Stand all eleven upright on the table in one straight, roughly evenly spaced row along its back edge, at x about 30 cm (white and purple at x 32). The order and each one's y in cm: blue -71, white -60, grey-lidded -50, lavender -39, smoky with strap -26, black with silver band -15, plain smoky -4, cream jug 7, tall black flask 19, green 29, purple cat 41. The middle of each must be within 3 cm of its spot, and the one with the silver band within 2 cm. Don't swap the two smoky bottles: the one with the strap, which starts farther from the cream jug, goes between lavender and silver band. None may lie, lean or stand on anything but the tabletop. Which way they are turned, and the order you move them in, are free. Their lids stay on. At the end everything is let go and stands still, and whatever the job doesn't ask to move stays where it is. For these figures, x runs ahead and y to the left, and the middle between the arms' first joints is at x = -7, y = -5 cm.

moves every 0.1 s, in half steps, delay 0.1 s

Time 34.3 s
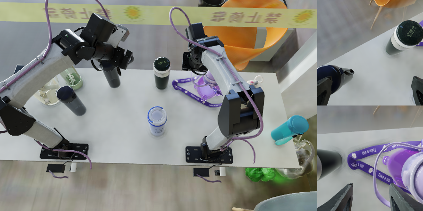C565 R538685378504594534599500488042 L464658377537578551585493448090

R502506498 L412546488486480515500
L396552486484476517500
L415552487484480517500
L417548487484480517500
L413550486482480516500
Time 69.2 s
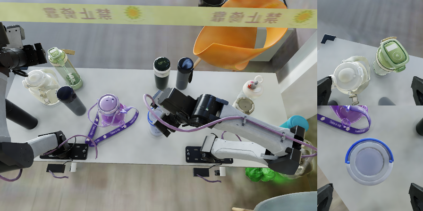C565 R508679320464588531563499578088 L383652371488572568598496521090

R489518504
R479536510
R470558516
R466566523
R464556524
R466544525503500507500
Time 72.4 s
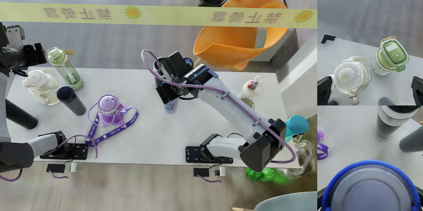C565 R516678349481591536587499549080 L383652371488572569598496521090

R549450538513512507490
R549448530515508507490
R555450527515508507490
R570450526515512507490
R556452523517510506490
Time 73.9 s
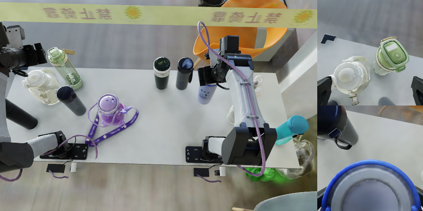C565 R556680363495593538599500514080 L383652371488572569598496521090

R539474597522522501490
R533470579522520501490
R531476579523524499490
R531480581523528497490
R533484579521528497490
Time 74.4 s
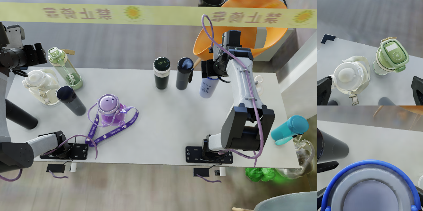C565 R560685373498592538600500505080 L383652371488572569598496521090

R529492570521528497490
R525490559523526497490
R521492550521522497490
R516494537517518498490
R512498527515514497490
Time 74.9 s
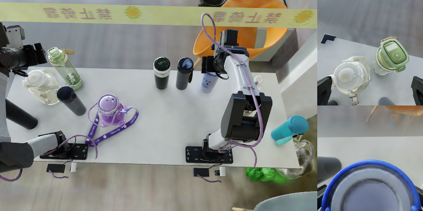C565 R563691380503591540600500493080 L383652371488572569598496521090

R509496523515510497490
R507492522515508497490
R507488524515506497490
R506484526515506497490
R507488524515506497490
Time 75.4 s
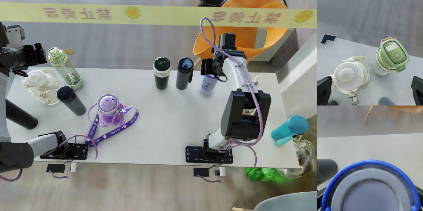C565 R564695380504591541600499491080 L383652371488572569598496521090

R508494520513506499490
R506494518511506498490
R505494513509506498490
R504494509506506499490
R505494507504506499490
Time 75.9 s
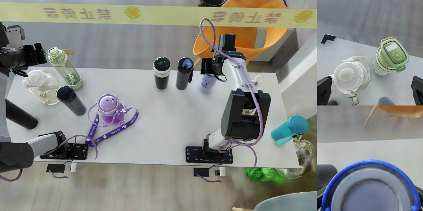C565 R564695383505589545600500490080 L383652371488572569598496521090

R505494505504506499490
R505494505504504499490
R505494505
R505494505
R503494503
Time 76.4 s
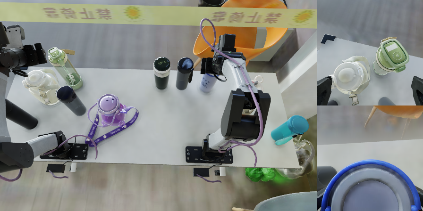C565 R564695383505589545599500489080 L383652371488572569598496521090

R503494503
R502494502
R502494502
R502494502
R502494502
R500494502
R498494502
R498494502
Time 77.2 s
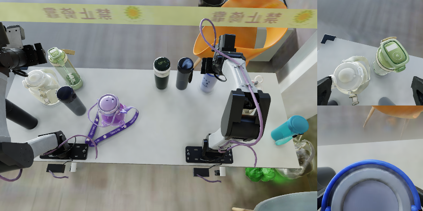C565 R565695383506589545599499488080 L383652371488572569598496521090

R498494502
R500494502
R500494502
R498494502
R498494502
R498496502
R500496502
R500496502
R500496502
R500498502
R500502502
R500502502500500500514
R502502502500502500510
R502502502500502500509
R500506498
R499512494
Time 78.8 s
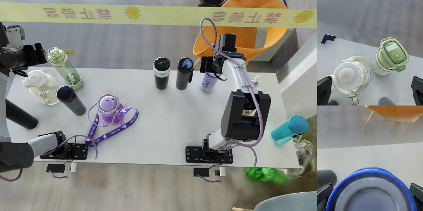C565 R565694384507587548599499488088 L383652371488572569598496521090

R500514492494500501500
R498494483494500501500
R498476475494500501500
R499440452494500501500
R500410436
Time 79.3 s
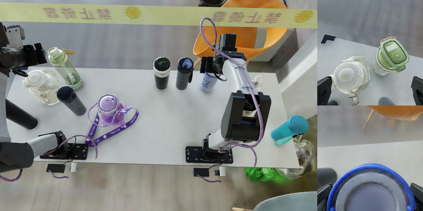C565 R565692383507588547599499488088 L383652371488572569598496521090

R513418419487496501500
R527448408479492501500
R535480401469488503500
R519504418469486503500
R514502419470482503500
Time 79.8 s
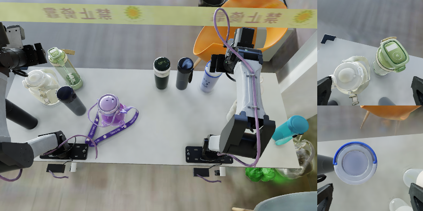C565 R572676369508590544599497487088 L383652371488572569598496521090

R517494418474480504500
R529488410476480505500
R519490426480482506500
R511492425485482505500
R510494420490484506500
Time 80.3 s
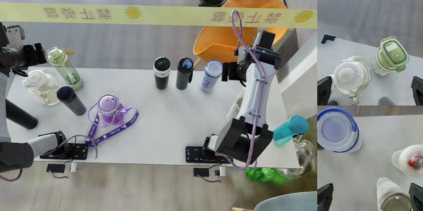C565 R579673358507593535600496491088 L383652371488572569598496521090

R519492410492486506500
R511496427494488507500
R502508429498490508500
R501516424502494509500
R506520411506498510500
